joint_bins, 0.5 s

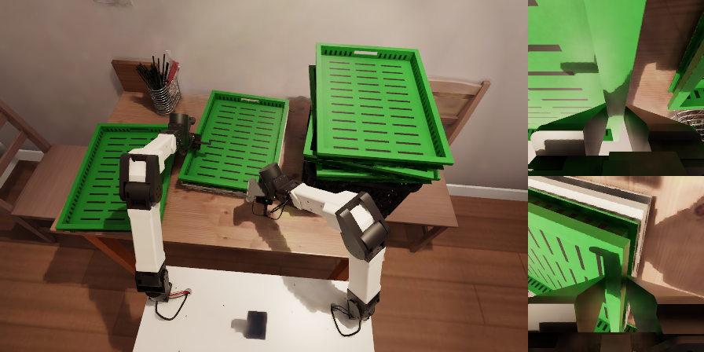R joints 43 109 70 -11 2 -50, 357 29 87, 47 42 -78, -87 8 -48, 20. L joints 1 123 90 -18 4 5, 552 303 80, 61 -5 -79, 9 100 0, 16. Camera -177 -16 1004, 54 3 -84, 8 -100 2

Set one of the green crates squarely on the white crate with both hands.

128 128 127 128 128 128 0 128 128 126 129 129 128 0
